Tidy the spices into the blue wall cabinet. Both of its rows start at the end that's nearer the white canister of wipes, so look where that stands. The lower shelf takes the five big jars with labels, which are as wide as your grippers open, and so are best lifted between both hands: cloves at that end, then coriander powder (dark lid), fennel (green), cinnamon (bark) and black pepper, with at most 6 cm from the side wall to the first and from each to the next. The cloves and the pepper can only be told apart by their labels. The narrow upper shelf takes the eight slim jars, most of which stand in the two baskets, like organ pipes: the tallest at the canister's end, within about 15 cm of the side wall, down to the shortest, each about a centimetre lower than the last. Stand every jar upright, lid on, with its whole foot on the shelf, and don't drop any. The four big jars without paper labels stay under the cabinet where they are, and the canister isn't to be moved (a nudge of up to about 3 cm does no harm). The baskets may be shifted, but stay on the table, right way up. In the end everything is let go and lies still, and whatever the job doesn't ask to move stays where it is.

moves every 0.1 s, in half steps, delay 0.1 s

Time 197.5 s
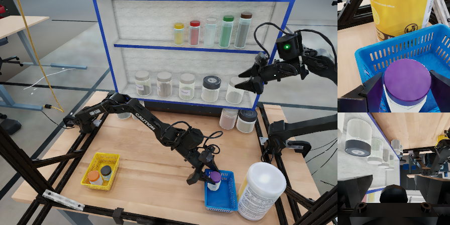C541 R565599408422550538456500410080 L544669344572550453445500416046

L500500500500500500482
L500478500
L498462500
L501424504
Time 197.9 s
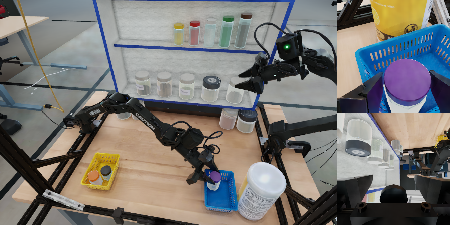C541 R565599408422550538456500410080 L544668344572551453445500416046

L498400502
L496388501
L498384502
L496386501
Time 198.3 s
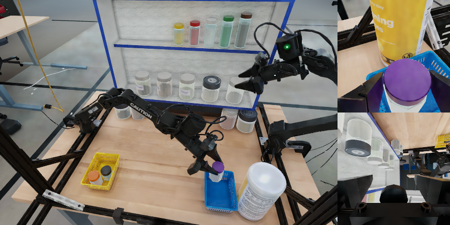C541 R565599408422550538456500410080 L544649344572551453445500416046

L496388503
L498428502
L500472502
hold
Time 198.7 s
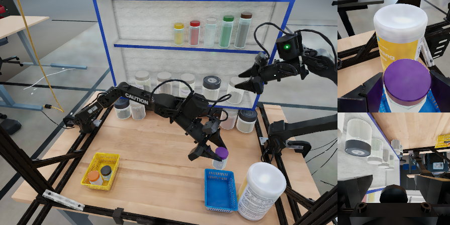C541 R565599408422550538456500410080 L543631344572550453445500416046

hold
hold
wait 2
L506508509
L517530534
